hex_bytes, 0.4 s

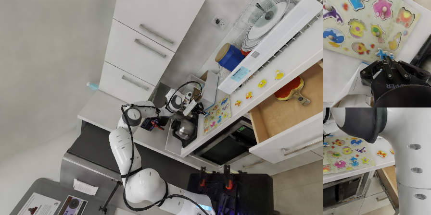R -276 526 1153, -6 100 5, -99 -7 15, 11. Camera 567, -32 16 93, 46 89 0

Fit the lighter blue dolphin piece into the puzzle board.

7EC817841800800800FFD
